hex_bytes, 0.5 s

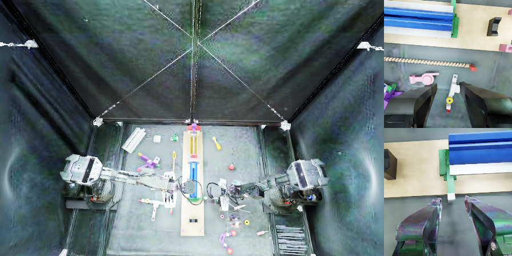R 119 1152 179, -70 71 -1, 0 2 100, 29. L -78 1051 180, 8 100 1, 7 1 -100, 33. Camera 1216, 2 89 45, 100 -2 0

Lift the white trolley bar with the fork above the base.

80080080080080080080E6939277E47DA879C5D78B
